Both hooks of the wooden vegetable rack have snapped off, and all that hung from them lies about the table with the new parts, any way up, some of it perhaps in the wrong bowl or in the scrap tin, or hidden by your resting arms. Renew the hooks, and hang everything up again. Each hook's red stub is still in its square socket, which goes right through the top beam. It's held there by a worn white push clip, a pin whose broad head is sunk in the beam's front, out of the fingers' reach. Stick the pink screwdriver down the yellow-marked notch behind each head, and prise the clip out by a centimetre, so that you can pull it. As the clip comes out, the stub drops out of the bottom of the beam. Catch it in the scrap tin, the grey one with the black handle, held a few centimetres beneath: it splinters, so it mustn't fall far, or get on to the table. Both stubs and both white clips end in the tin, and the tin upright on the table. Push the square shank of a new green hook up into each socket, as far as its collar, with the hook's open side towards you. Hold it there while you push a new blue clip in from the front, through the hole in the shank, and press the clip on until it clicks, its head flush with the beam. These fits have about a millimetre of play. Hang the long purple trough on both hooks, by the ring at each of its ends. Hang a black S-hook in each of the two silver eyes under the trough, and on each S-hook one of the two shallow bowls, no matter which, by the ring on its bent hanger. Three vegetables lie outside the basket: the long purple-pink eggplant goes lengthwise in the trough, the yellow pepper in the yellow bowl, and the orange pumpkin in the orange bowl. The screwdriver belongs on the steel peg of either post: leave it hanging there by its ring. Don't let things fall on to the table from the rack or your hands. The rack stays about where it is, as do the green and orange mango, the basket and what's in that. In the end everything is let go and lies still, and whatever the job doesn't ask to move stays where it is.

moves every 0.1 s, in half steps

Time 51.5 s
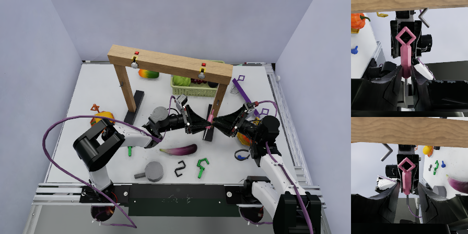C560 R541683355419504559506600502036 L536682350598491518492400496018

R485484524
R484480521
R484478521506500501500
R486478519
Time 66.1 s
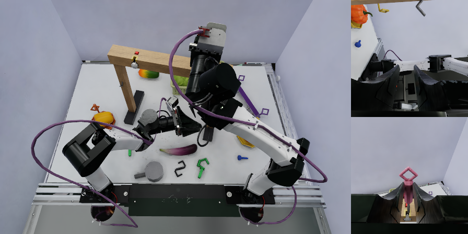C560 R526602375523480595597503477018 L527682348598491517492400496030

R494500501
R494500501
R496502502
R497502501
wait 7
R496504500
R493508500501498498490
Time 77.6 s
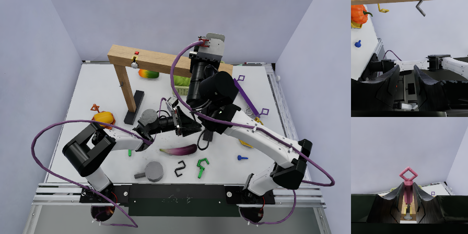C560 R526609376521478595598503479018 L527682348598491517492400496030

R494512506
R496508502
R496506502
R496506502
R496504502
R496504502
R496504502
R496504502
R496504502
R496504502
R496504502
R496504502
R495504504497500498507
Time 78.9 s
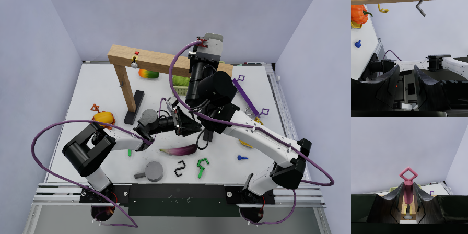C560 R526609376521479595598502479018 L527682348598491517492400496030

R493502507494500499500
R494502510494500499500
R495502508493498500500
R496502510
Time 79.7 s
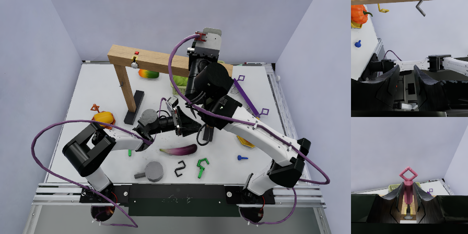C560 R526609378522484596597500478018 L527682348598491517492400496030

R498504511494498501500
R498504511494498501500
R498504511494498501500
R500504512494498501500
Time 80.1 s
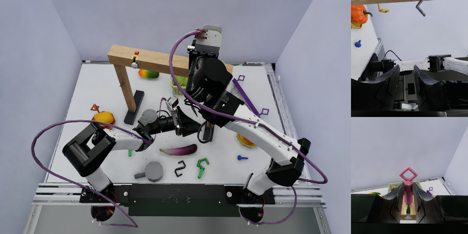C560 R526610379522487597597500478018 L527682348598491517492400496030

R500506512496498502500
R500506512494498501500
R500506512494498501500
R500506512494498501500
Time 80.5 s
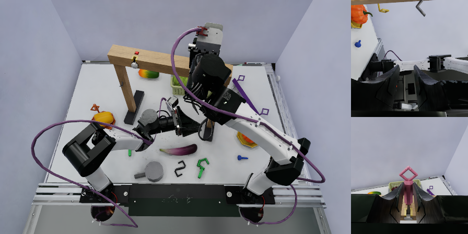C560 R526610380523489597597501477018 L527682348598491517492400496030

R500506512494496501500
R498506511494496501500
R498506511494496499500
R498508511494496499500
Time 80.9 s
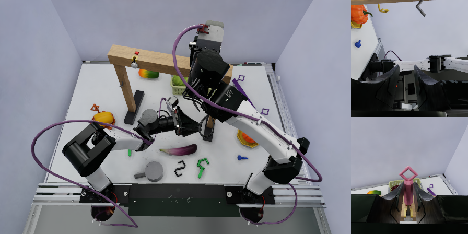C560 R527610381523492597597501477018 L527682348598491517492400496030

R498508511494496499500
R499508509493496500500
R499508509493498500500
R499508509493498500500
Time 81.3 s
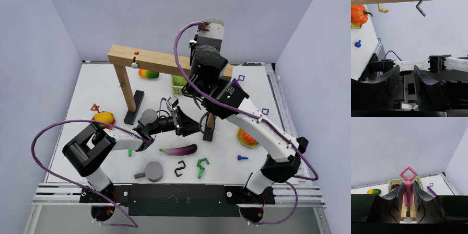C560 R527611382523494597597501477018 L527682348598491517492400496030

R499508509493496500500
R499508509493496500500
R499510509493496500500
R499510509493496500500
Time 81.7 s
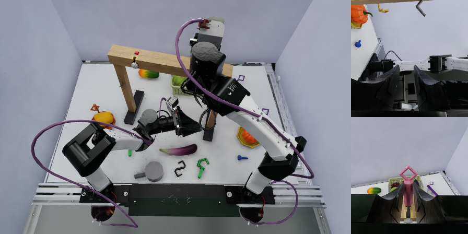C560 R527611383523497597597501477018 L527682348598491517492400496030

R499510509493498500500
R499510509493498500500
R500510507493498500500
R500512507493496500500
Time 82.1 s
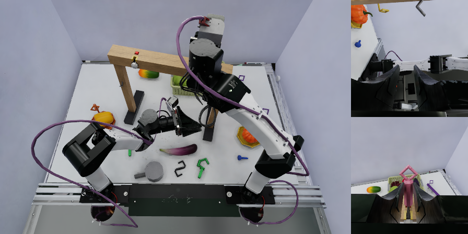C560 R527612384523500597597501477018 L527682348598491517492400496030

R500512507493496500500
R500512507493496500500
R500512507491498499500
R500514507491498499500
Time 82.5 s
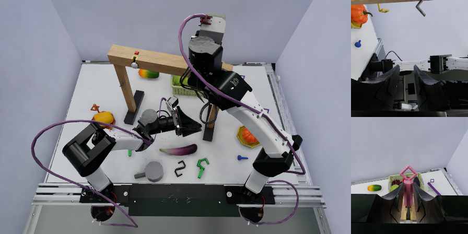C560 R528613384523502597597501477018 L527682348598491517492400496030

R500514507491498499500
R500514507493498500500
R500514507493498500500
R500514507491498499500
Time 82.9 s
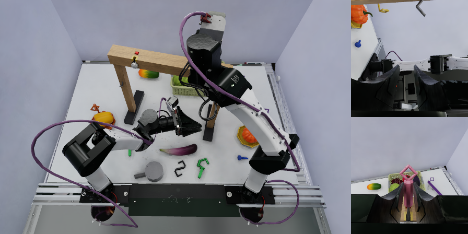C560 R528613385523505597597501477018 L527682348598491517492400496030

R500514507490498501500
R500516507490498501500
R501516506490498501500
R501516503490496501500
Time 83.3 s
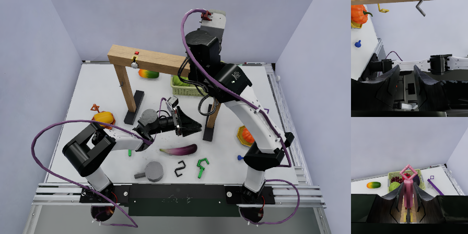C560 R528614387523508597597501477018 L527682348598491517492400496030

R501516503491496499500
R500514504493496500500
R500512504493498500500
R498510503494498499500
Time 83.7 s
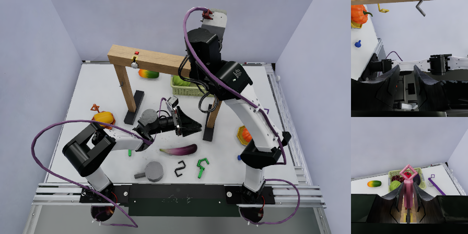C560 R528615387523511597597502477018 L527682348598491517492400496030

R499510502
R500508500
R498506499499498502500
R498506499
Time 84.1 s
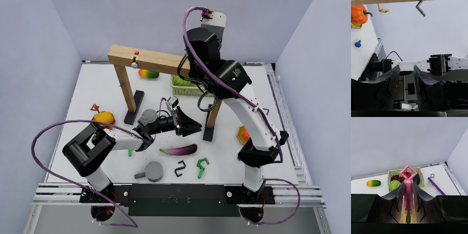C560 R528616388523511597597501477018 L527682348598491517492400496030

R498506499
R499500494
R500494493
R500494493
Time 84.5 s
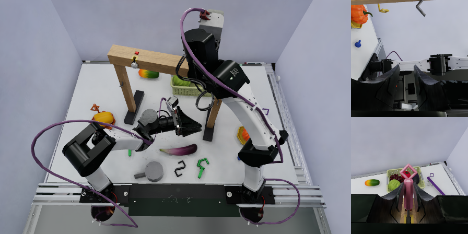C560 R528617388524512596597500476018 L527682348598491517492400496030

R500492493501496506500
R500492493501496506500
R500492493501496506500
R500492493501496506500
R501492491501496506500
R500492493
R503492492
R503492492
R502492497502500501490
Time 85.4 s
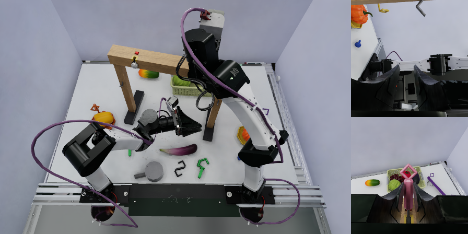C560 R528617388524512596597500476018 L527682348598491517492400496030

R504492500504502498490
R504490500504502498490
R504488500507502497490
R498486499507502497490
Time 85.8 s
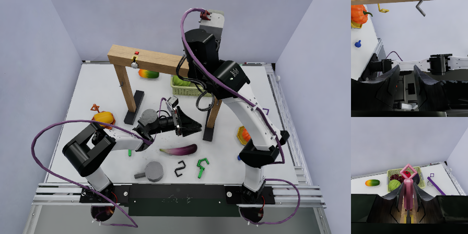C560 R528617388523512597597500477017 L527682348598491517492400496030

R495484497507500497490
R497482498507502497490
R499480497508502498490
R500478500510502499490
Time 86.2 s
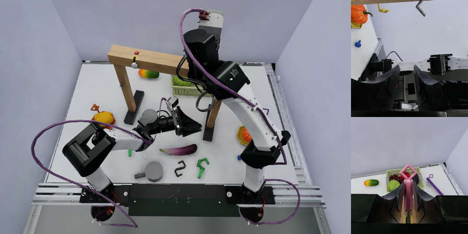C560 R528617388523511597597498477018 L527682348598491517492400496030

R501478498512504500490
R501476498511504502490
R501474498512504503490
R503474499512504503490
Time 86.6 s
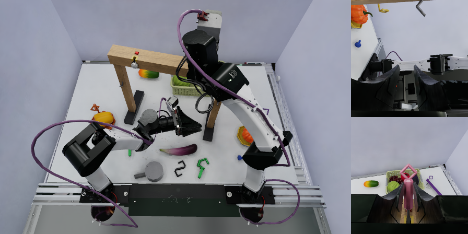C560 R527616388523509597597497477017 L527682348598491517492400496030

R504474498512504503490
R505472496512504503490
R505470496513504506490
R505470496513504506490
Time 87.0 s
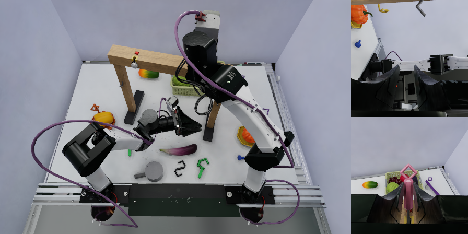C560 R527616388523507597597496477017 L527682348598491517492400496030

R508468495513504506490
R507460488516506505490
R507452481517506503490
R505444473518506504490
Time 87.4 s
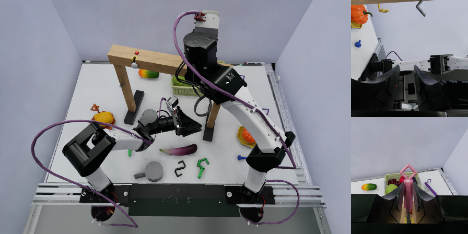C560 R527615389524504597597495476018 L527682348598491517492400496030

R507438467518504504490
R504436460519502507490
R502436456518500509490
R506442461516498512490
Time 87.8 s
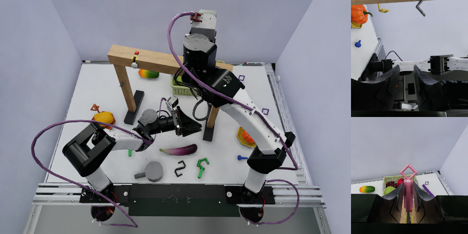C560 R526611386525500597597493475017 L527682348598491517492400496030

R507450469513500513490
R516458479511502512490
R520462484510502511490
R518462483510500511490
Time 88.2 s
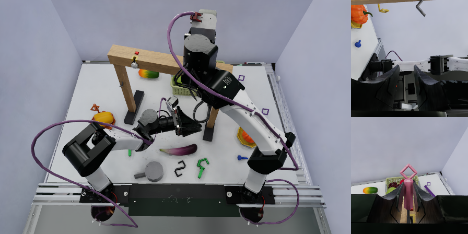C560 R525610385524498597597495476018 L527682348598491517492400496030

R518464483510500511490
R518464483510500511490
R518464483510500511490
R518464483508500510490
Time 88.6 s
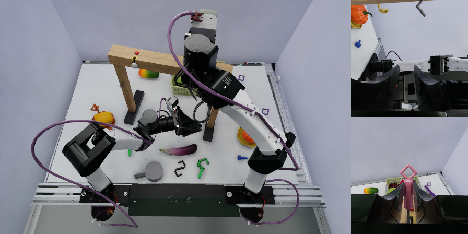C560 R525610385524498597597496475018 L527682348598491517492400496030

R518466483509500508490
R517468485507500507490
R514472485507500507490
R512476489506500506490
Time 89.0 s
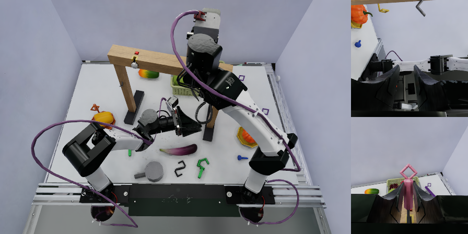C560 R526608385524497597597498475018 L527682348598491517492400496030

R509478489506500506490
R509480489504500505490
R509480489504500505490
R509480489504500505490
R511480490504500505490
R509480489504500505490
R509480489504500505490
R509480489504500505490
R509480489504500505490
R509480489504500505490
R509482489
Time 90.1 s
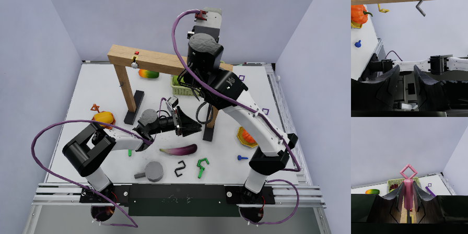C560 R526607384524497597597499475018 L527682348598491517492400496030

R508484491
R504490493
R502494497
hold
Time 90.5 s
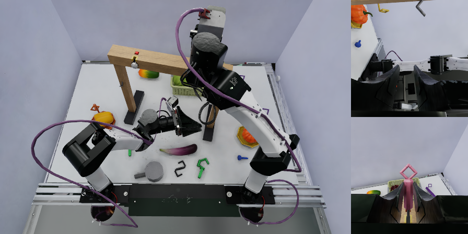C560 R527606384525496597597500475018 L527682348598491517492400496030

hold
R475506480504496505490 L479498492500502500500
R454512460507492511490 L457494482499504502500
R455512462507494511490 L457494482
R455526462507492511490 L445484475
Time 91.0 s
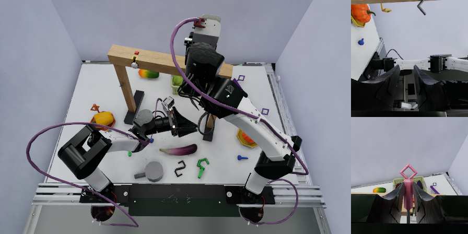C560 R522607378520494598598505480018 L522682347598492518492400496030

R461542468507492511490 L444480469500508500500
R459558467505490508490 L438490468496508502500
R457560459505486510490 L431488471497504501500
R465562457507486511490 L430486473
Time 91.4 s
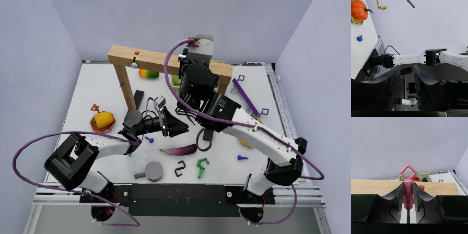C560 R516615372514493599599507486018 L513678345598490518491401494030

R473564460505486510490 L433490475497502501500
R481566459505488510490 L456496480
R482568461504490512490 L479504480494504501500
R483580459503492511490 L495512485491506504500
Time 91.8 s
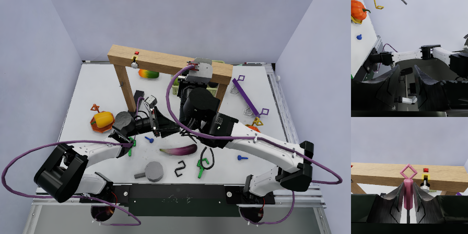C560 R514626365508492599599511493018 L506676343598488519490401491030

R485562472502494508490 L497514489491504504500
R492566476502494508490 L499512490492504502500
R502572478502496508490 L499510490493504503500
R510590473500494507490 L498510492493502503500
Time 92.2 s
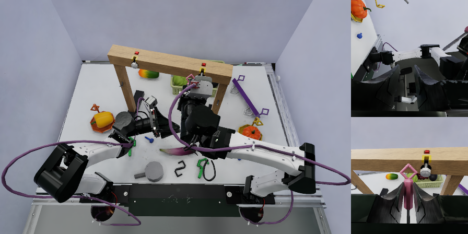C560 R514637360505492600599514496018 L506676343598489518490401492030

R506564480501496506490 L498510492493502503500
R517558487505496508490 L498508492494502501500
R528562494506496509490 L498508492494502501500
R542580493507496504490 L498508492494502501500
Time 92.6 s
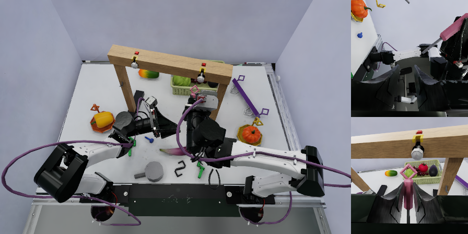C560 R519647358505491599599516497018 L506676343598490518491401493030

R549576493510496504490 L498506492494502501500
R551568494513496506490 L498506492
R549564493514496504490 L498508492
R552560492515496502490 L498506492
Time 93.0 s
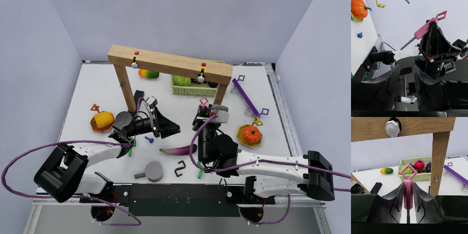C560 R528658355504488599598518498018 L506676343598490518491401493030

R553558491516496501490 L498506492
R549550490514496500490 L498506492
R539548494513496499490 L498508492
R533542497510494495490 L498508492494502501500
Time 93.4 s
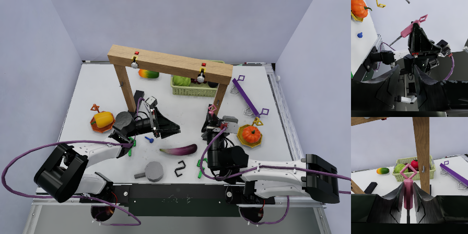C560 R537666353505483598598520499018 L506677343598490518491401493030

R526542500510494492490 L498506492
R521538501508494491490 L498504492
R511532502508494491490 L498504492
R505524510505494489490 L498504492
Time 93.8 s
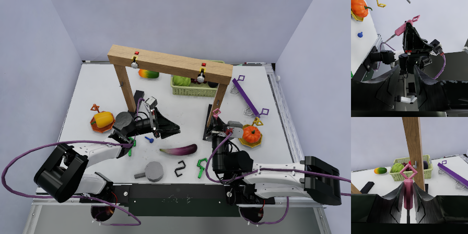C560 R541671352504481598598520500018 L506677343598490518491401494030

R502518515504496490490 L498504492
R501516522502496489490 L498504492
R496522521500496488490 L499502494
R492526521500494486490
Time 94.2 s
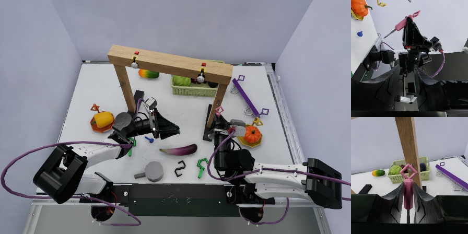C560 R543670355506479598598520498018 L505677343598490518491401495030

R491526522499494487490
R489524517499494487490
R488522511497494489490
R486520508497492489490
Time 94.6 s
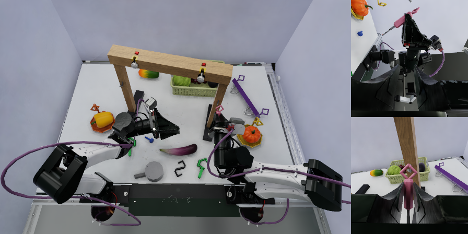C560 R544671356506480598598518498018 L505677343598491518491400495030

R487518506498492492490
R487516506498494492490
R489516507498494492490
R489516507498496492490
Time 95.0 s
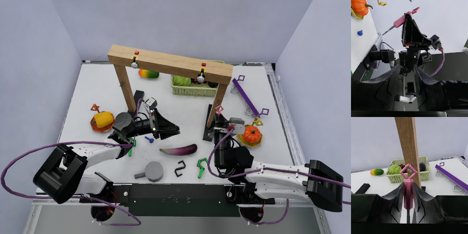C560 R544672356505480598598518498018 L505677342598491518491400496030

R489516507498496492490
R490514505500496493490
R490514505500496493490
R490514505500496493490
R490514505500496493490
R490514505500496493490
R490514505500496493490
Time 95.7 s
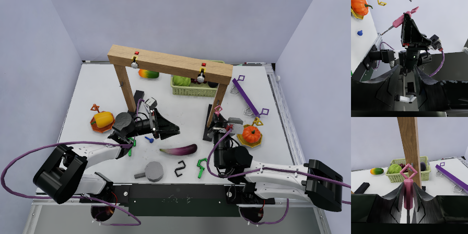C560 R543672357504480598599516499018 L505677342598491518491400496030

R493510503500496496490
R498508503
R500506500
R502508501
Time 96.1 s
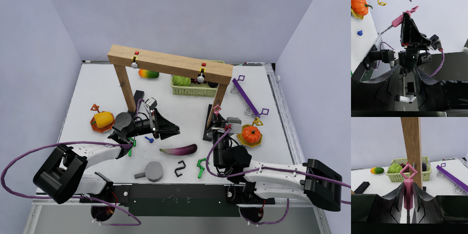C560 R542672357503480598599515500018 L505677342598491518491400496030

R502508501
R502508501
R503508499
R501508498
R501510498
R501510498
R501508498
R502510501501500498490
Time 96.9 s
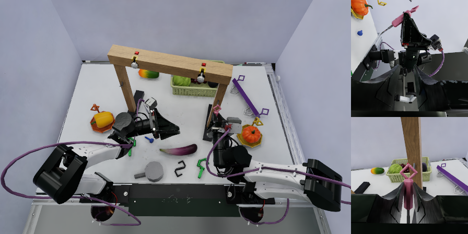C560 R542672357503479598599515501018 L505677342598491518491400496030

R503512502502498497490
R503512502
R503510502
R502506501
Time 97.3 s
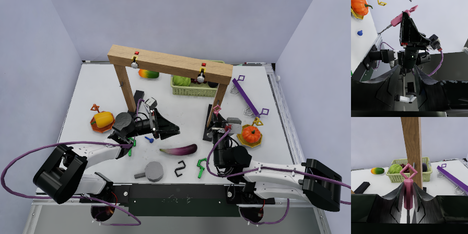C560 R542673358502478598599515502018 L505677342598491518491400496030

R503506499
R503506499
R503506499
R503506499
R503506499
R503506499
R503506499
R503506499
R503506499
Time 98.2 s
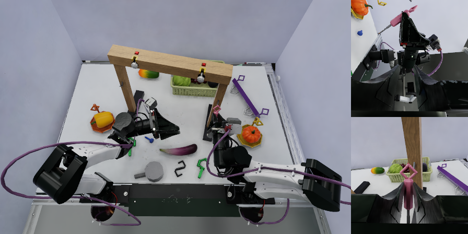C560 R542673358501479598599515502018 L505677342598491518491400496030

hold
hold
hold
hold
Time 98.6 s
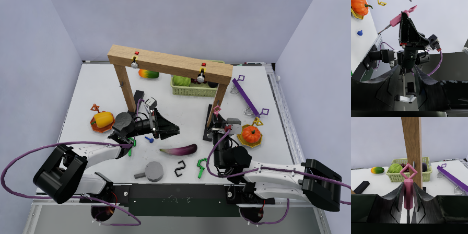C560 R542674358501478598599514502018 L505677342598491518491400496030

R497494512502498501507
R492486524502496504500
R496486533
R493486533502496504500
